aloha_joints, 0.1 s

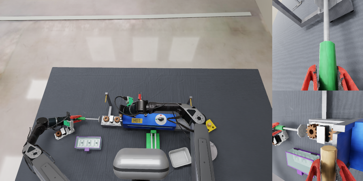R joints 38 171 -83 -17 -58 98, 473 109 213, 21 53 -82, -5 -83 -55, 17. L joints -12 127 -134 -76 67 157, 492 417 81, 30 -84 -45, -78 6 -62, 18. Camera 62 -3 1261, 48 2 -88, -1 -100 -2
[-0.203, 2.214, -2.334, -1.321, 1.167, 2.748, 0.20, 0.662, 2.983, -1.452, -0.301, -1.010, 1.717, 0.19]

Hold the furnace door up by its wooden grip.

[-0.203, 2.214, -2.334, -1.321, 1.167, 2.748, 0.00, 0.666, 2.981, -1.446, -0.300, -1.011, 1.721, 0.00]
